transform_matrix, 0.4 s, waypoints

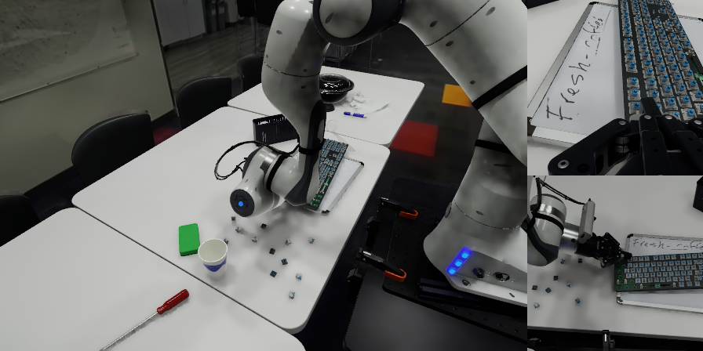R 469 -147 61, 2 -89 -46, -100 -6 7, 2. Camera 154 567 689, 41 -68 -60, -87 -50 -2
matrix: 0.095 -0.995 0.021 0.469 -0.454 -0.062 -0.889 -0.147 0.886 0.075 -0.458 0.061; gripper: 0.002

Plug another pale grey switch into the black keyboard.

matrix: 0.086 -0.996 0.024 0.474 -0.456 -0.061 -0.888 -0.143 0.886 0.066 -0.460 0.057; gripper: 0.000
